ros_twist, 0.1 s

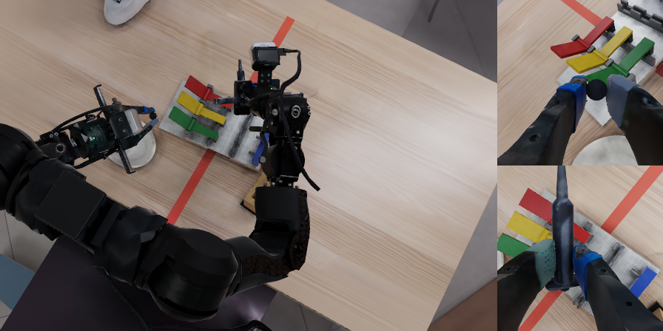R 359 -28 170, 29 56 -78, 60 -74 -31, 13. L 237 97 153, 78 -43 -45, -59 -73 -33, 13. Camera -54 -264 1370, 23 13 -96, 48 -88 0

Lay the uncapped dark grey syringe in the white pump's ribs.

right_twist: {linear: {x: -0.032, y: -0.038, z: -0.063}, angular: {x: -0.71, y: -0.56, z: 0.90}}
right_gripper: {position: 0.000}
left_twist: {linear: {x: -0.069, y: 0.086, z: -0.094}, angular: {x: -0.01, y: 1.28, z: 0.30}}
left_gripper: {position: 0.000}
